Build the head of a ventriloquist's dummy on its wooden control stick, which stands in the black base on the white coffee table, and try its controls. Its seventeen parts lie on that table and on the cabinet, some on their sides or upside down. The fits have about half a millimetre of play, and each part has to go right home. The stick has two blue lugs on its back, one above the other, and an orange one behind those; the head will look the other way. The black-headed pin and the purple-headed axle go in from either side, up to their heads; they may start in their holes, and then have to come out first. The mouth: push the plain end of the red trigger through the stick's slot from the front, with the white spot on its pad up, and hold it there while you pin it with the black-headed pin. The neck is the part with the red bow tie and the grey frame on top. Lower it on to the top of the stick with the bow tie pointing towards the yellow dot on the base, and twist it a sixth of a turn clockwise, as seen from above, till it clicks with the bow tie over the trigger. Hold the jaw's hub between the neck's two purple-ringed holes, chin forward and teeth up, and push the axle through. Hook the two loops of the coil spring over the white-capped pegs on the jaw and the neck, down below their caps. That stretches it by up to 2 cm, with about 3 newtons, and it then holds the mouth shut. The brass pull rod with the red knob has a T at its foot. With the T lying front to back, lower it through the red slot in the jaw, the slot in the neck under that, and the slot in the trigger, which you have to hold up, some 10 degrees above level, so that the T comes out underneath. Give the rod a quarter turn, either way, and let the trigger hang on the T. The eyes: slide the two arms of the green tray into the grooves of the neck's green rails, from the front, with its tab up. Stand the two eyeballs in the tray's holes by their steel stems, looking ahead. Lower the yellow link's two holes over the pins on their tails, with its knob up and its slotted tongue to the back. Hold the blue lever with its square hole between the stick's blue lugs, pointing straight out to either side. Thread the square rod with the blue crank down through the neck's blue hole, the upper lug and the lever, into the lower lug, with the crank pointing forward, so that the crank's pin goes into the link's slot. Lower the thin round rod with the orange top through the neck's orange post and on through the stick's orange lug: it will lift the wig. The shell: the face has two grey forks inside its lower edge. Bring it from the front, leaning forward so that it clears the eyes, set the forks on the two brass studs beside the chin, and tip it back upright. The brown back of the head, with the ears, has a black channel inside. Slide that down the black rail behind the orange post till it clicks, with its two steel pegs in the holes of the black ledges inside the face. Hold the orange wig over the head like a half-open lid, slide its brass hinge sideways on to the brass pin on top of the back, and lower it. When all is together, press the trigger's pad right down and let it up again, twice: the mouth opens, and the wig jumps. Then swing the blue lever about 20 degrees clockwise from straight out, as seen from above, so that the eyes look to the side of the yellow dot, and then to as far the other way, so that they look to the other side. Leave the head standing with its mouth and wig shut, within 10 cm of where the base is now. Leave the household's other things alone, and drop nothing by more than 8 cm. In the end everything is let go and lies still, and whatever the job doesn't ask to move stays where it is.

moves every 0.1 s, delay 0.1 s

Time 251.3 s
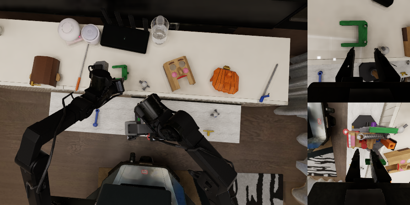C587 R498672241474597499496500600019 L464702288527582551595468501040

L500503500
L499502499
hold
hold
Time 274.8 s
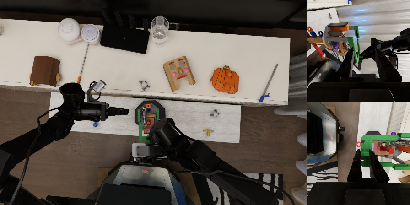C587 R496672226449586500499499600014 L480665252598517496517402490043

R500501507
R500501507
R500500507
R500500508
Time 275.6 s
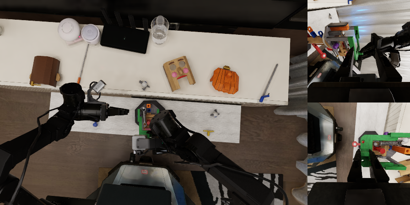C587 R496672231450586500498499600014 L480665252598517496517402490043

R500500508
R500500508
R500500508
R499500507
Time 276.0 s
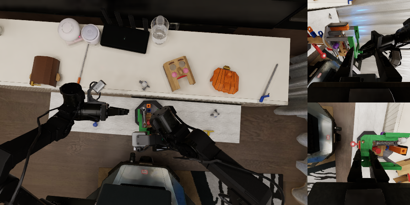C587 R496672233450586500498499600014 L480665252598517496517402490043

R499500505
R500500502
hold
hold
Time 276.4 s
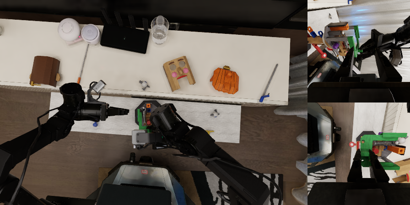C587 R496672235450586499498500600014 L480665252598517496517402490043

R500501501500501500514
R500501501500501500509
R501501500500500500507
hold
hold
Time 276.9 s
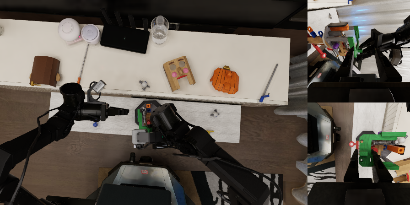C587 R496672235450586500499500600023 L480665252598517496517402490043

hold
R503492500
R508485500
R514474501
R519466503502501501500
R522477516507504500500
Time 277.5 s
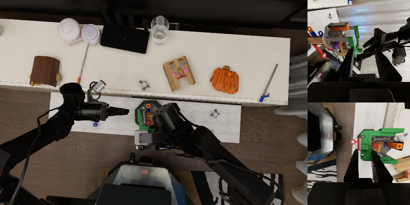C587 R500666235450587499498500600023 L480665252598517496517402490043

R524492527511506499500
R525502530511507498500
R525510529511508497500
R525514528512508497500
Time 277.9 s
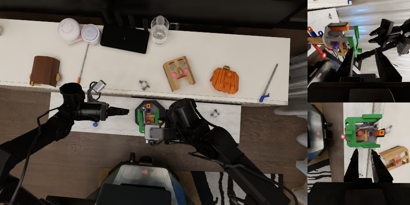C587 R508665245452586515506486599023 L480665252598517496517402490043

R526515528512508497500
R529517525511507495500
R530519522510507494500
R530521520510507494500
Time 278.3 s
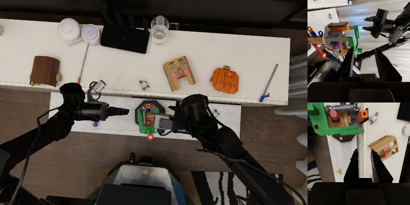C587 R516671254457585530512472595023 L480665252598517496517402490043

R522515513507505496500
R522518509505505495500
R524521510505505494500
R529527510505505493500
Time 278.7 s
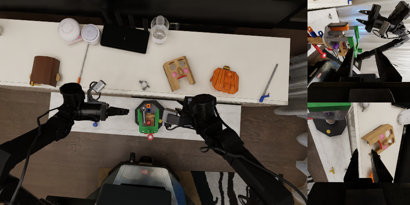C587 R525678259464584541516462591023 L480665252598517496517402490043

R522522507504504495500
R523524503503504494500
R525527501502504493500
R529532500502505492500
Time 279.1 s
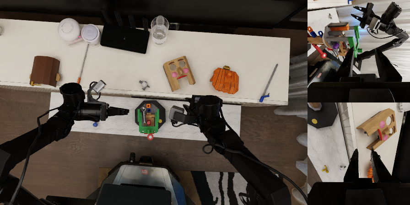C587 R534686262473583549518454587023 L480665252598517496517402490043

R522525500501504494500
R521525496500503494500
R524526495501503493500
R528531493500504492500
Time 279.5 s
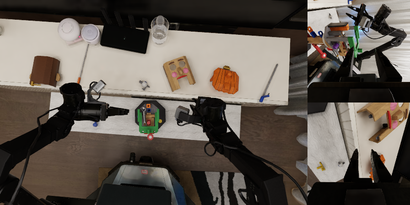C587 R542694262481583552518451585023 L480665252598517496517402490043

R521525493499503494500
R521525491499502494500
R523526489499502494500
R528531486498504493500
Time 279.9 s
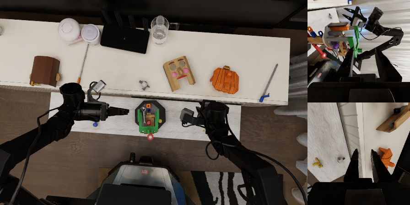C587 R550703260489584553517449584023 L480665252598517496517402490043

R521524488498503494500
R520524487498503494500
R522525485498503494500
R527530482498503493500
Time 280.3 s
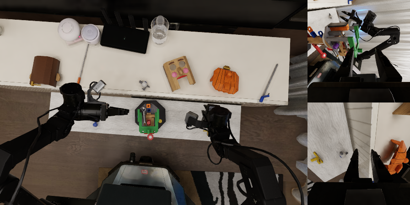C587 R558711256497585553516448584023 L480665252598517496517402490043

R521524485498502494500
R519525484497502495500
R519525484498502495500
R520527483497503495500
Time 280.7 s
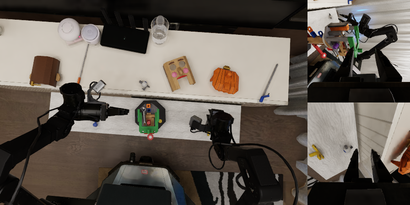C587 R566720250505585553514447584023 L480665252598517496517402490043

R518526483497503495500
R511517489498501497500
R507515491498501498500
R505514494
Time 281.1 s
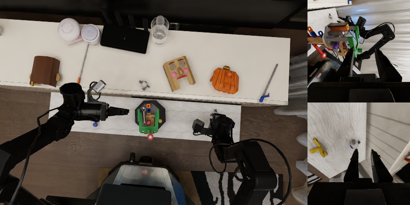C587 R571727246509586551514448584023 L480665252598517496517402490043

R504515495
R504514494498500498500
R503512494
R503510495
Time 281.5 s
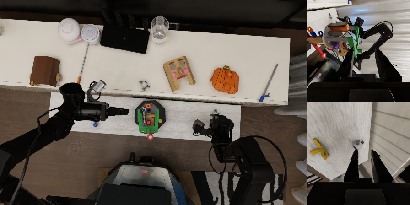C587 R572731245510586550514449585023 L480665252598517496517402490043

R503510496
R503510496
R503508496
R502505497
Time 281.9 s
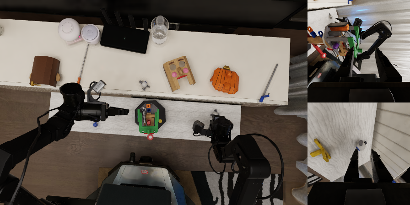C587 R573734244511586550514449585023 L480665252598517496517402490043

R501503498
hold
hold
hold
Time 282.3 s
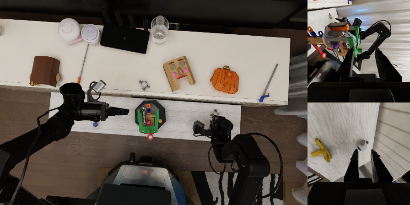C587 R573735244512586550514449585023 L480665252598517496517402490043

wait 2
R501508504
R502514508501500500500
R502515508
R502514507
R501512506
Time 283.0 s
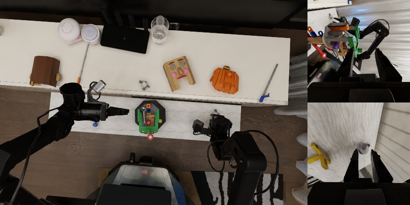C587 R573739245512586550513449585023 L480665252598517496517402490043

R502510506
R501507503
R501506504
R501506504
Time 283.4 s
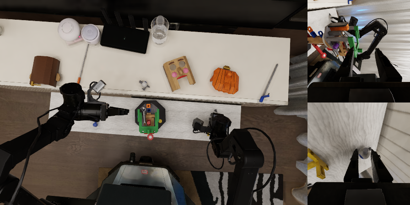C587 R574742247512586550513449585023 L480665252598517496517402490043

R501507506
R501507505
R501506504
R501503502500500500477
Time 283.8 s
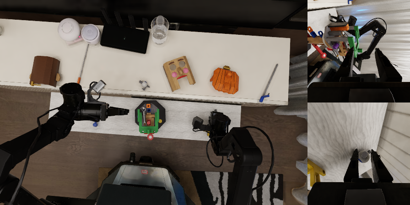C587 R574744249512586550513448584023 L480665252598517496517402490043

R501501501500500500477
R500500501500500500488
R500500501500500500491
R500500502500500500491
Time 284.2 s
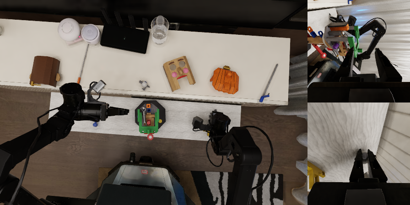C587 R574744249512586550513448585010 L480665252598517496517402490043

R500500501500500500491
hold
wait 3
R499486500
R498473499
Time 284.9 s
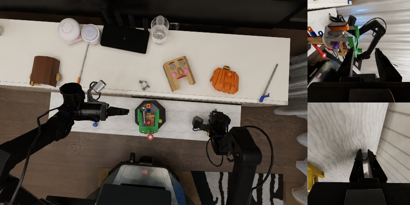C587 R574744248512586550513449585009 L480665252598517496517402490043

R495457504502500501491
R493448510504501502491
R484441517507501505491
R476438520510501507491
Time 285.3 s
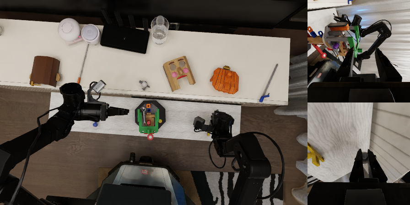C587 R573732249510586549515450585009 L480665252598517496517402490043

R469438521512502509491
R466440520512502511491
R463442519512501512491
R462443517512501513491
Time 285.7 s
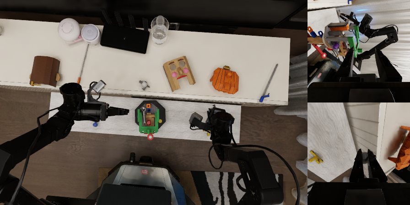C587 R562713255502581558525443578009 L480665252598517496517402490043

R461444514511501514491
R461444511511502515491
R459445506509502517491
R457447502508501519491
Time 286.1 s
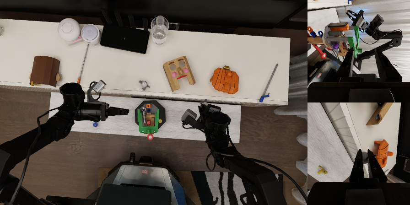C587 R548695259489573568539441570009 L480665252598517496517402490043

R457452496506500519491
R457455492504500519491
R458460487501500520491
R458462485501500520491
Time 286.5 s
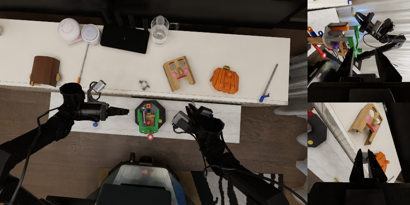C587 R532679258474565571556450566009 L480665252598517496517402490044

R463468483499499518491
R466472482498498516491
R474479485498498512491
R475480484497499513491
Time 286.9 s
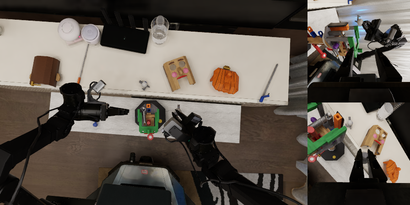C587 R518670252459559570565465567009 L480665252598517496517402490044

R474481481496499514491
R477483482497498511491
R479485482496498510491
R482488482495499509491
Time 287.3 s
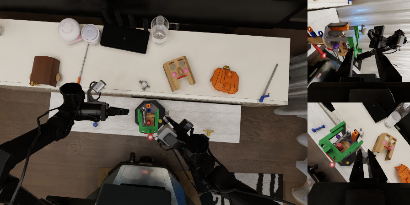C587 R509664246449555566569480569009 L480665252598517496517402490044

R484489483496499508491
R487490487497499507491
R491493491498499505491
R493495492498499504491
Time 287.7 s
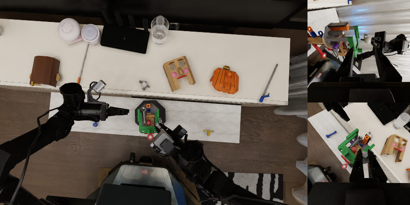C587 R503661240443554562570492571009 L480665252598517496517402490044

R494495492498499503491
R494495493499499503491
R494495493499500503491
R495495494498500503491
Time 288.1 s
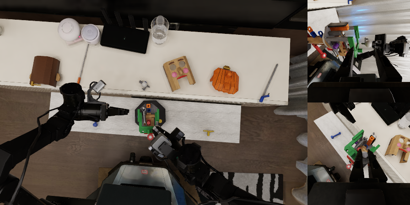C587 R501660238441553560570496572009 L480665252598517496517402490044

R495496493498499503491
R496496495499500503491
R497496497
R499497498
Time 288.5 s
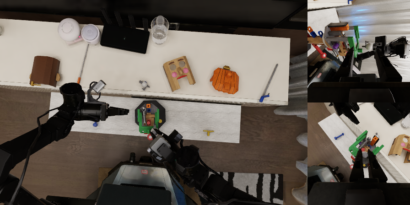C587 R500659236439553559570499572009 L480665252598517496517402490044

R500498499
hold
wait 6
R500503499
R501506499501499501491
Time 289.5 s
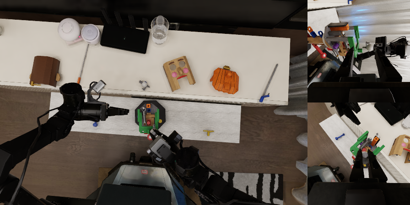C587 R499659236439552559570500572009 L480665252598517496517402490044

R501508499
R501508499
R501506500
R500504500
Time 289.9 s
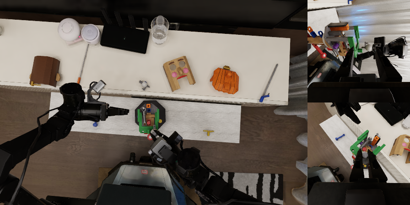C587 R500660235438551560569500572009 L480665252598517496517402490044

R500502500
R499502500
hold
hold
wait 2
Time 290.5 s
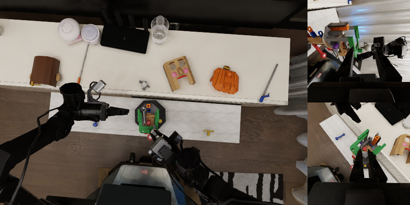C587 R500661235438551559569500572010 L480665252598517496517402490044

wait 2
R500503500501500500491
R500506500
R500508499
R500509499
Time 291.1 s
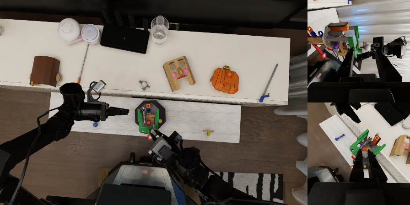C587 R500662235438550560569500572010 L480665252598517496517402490044

R500508500
R500508500
R500509499
R500510500
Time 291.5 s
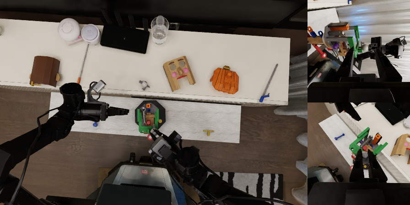C587 R500663235437549560569500572010 L480665252598517496517402490044

R500500500500500500491
hold
R500499499
hold
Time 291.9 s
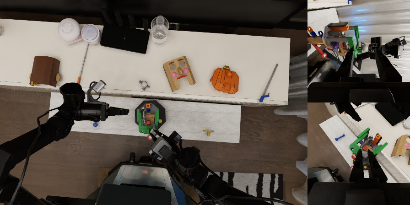C587 R500663235437549560569500572010 L480665252598517496517402490044

hold
hold
hold
R499499501
R498498501500502499491
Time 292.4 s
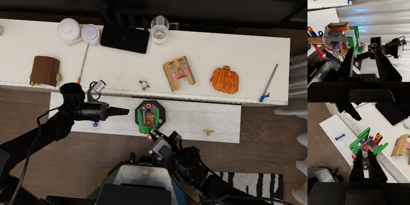C587 R500664235437549560569500573010 L480665252598517496517402490044

R499501501
R499505500
R500507500
R500509500
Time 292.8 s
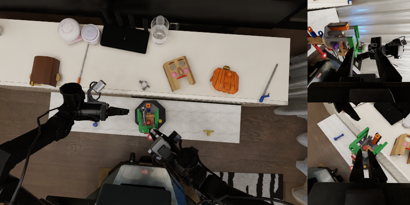C587 R499664235439550561570499571010 L480665252598517496517402490044

R500510500
R500509500
R500506499
R500504499
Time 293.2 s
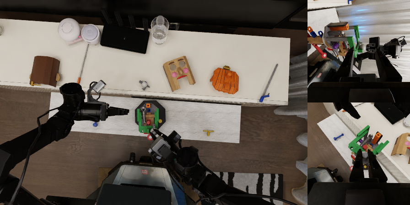C587 R499666235438549561570499571010 L480665252598517496517402490044

R500504500
R500504500
R500504500
R500500500500500500491
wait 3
R500501500500500500514 L502504504499498502500
R500501500500500500510 L504509508498495505500
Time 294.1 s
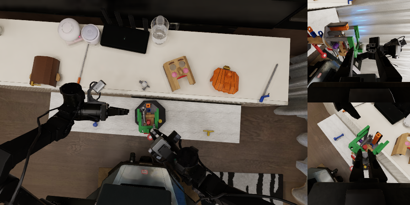C587 R499666235438549561570499571011 L480665252598518497517402490044

R504496495500500500507 L506516515497492508500
R508490490 L507521519496489510500
R515484484 L506524522496487511495
R520479481 L505524522496487511495
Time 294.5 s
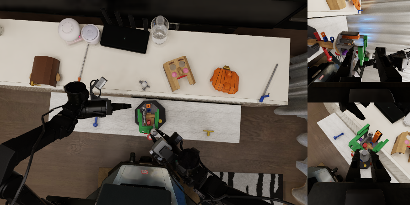C587 R502664233439550561570499571018 L482673260594532511532405498042

R515484487 L504523523497487511494
R507489495 L503523523497486511500
R502495499 L502524522497486510494
R501499498 L501525521497486510495
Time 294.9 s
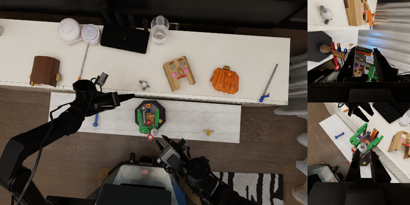C587 R505660230438548562570499571018 L482682269584547528546412510035

L500526521497485510493
L499525520498485509495
L498526517499486508495
L498525514499488507500
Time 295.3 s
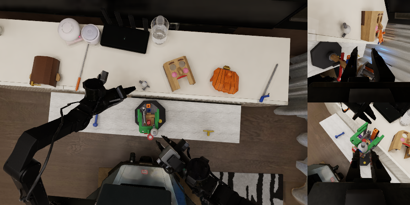C587 R505661230438549562570499571018 L481692276571558541554419522028

L499521510499491505500
L499516507499494503500
L498513505500496502500
L498511504500497501500
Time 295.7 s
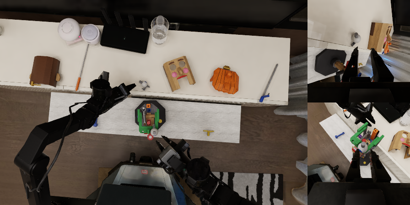C587 R506660229438549562570499571018 L480700280561563548556423530026

L498510503500497501500
L497509502
L498509501500498501500
L498508502
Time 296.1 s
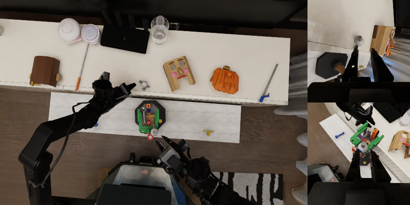C587 R506660229438549562570499571018 L480703281560563549556423531026

L498508502500498501500
L497507502
L498503501
L498501501
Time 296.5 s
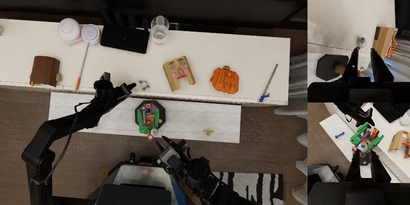C587 R506660229438549562570499571018 L480705281558564550557424531026

L498500502
L498500502
L498500501
L498501501
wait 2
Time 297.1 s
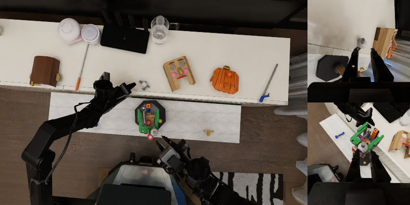C587 R506660229438549562570499571018 L480705282558564551556424531026

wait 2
L507505503500499501500
L512510506500498501500
L514510504
L513508503
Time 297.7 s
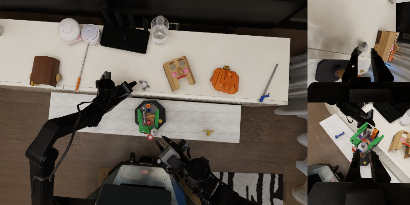C587 R506660229438549562570499571018 L482709284556564552557424533026

L509506504
L508505505
L506504502
L506503501
